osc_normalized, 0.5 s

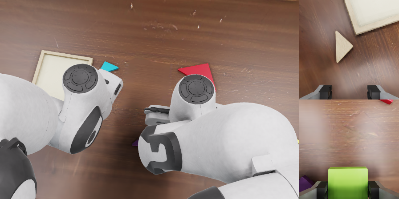R 421 -90 60, -1 1 -100, -2 -100 -1, 47. L 421 132 61, 1 -1 -100, 93 -37 1, 44. Camera 149 -34 1020, 34 4 -94, 12 -99 0

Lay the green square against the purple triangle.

[-0.250, 0.230, -0.033, -0.003, -0.001, 0.011, -0.09, 0.038, 0.181, -0.049, 0.001, -0.002, -0.336, -0.14]
